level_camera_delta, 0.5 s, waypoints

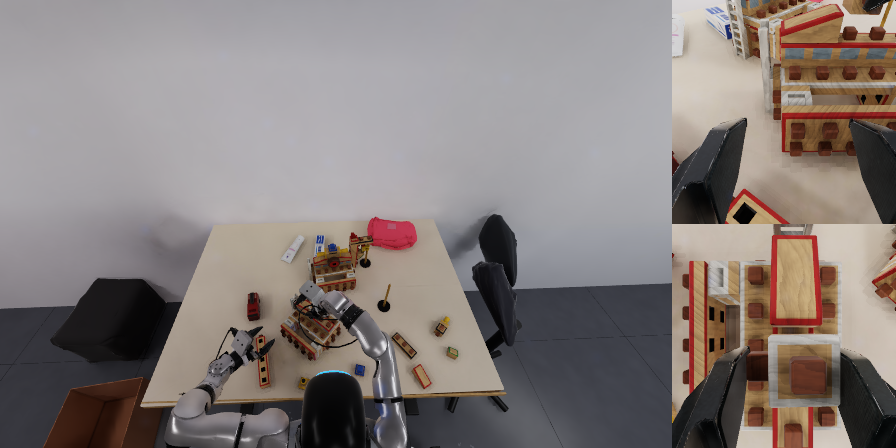R -71 844 415, -42 86 29, 60 2 80, 42. L -223 873 341, 61 26 75, 77 0 -63, 58. Camera 1004, 0 72 70, 100 -1 0

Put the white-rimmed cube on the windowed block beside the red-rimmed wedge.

R499509502502502499458 L500500500500500500501
